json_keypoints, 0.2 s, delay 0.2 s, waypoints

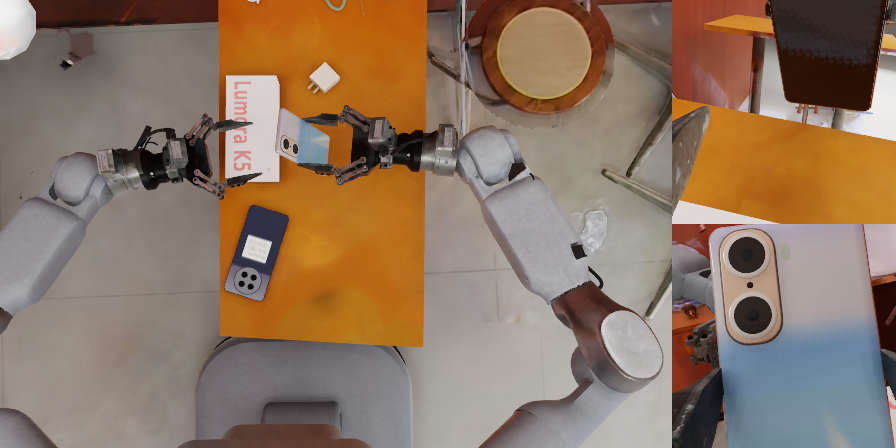R 533 -39 192, 10 99 -7, 99 -10 -8, 73. L 530 45 154, 19 -98 1, -98 -18 9, 88. Camera 338 -90 1254, 6 0 -100, -1 -100 0
{"right": {"points": [521.0, -158.6, 200.1, 486.4, -34.6, 195.8, 578.9, -44.2, 187.9]}, "left": {"points": [508.0, 163.2, 153.2, 477.5, 35.4, 158.7, 583.1, 55.3, 149.0]}}

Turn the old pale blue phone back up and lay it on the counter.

{"right": {"points": [507.5, -166.9, 189.9, 506.2, -45.0, 175.0, 556.5, -56.6, 167.1]}, "left": {"points": [479.9, 189.0, 157.8, 465.2, 58.3, 156.1, 567.0, 91.4, 143.6]}}
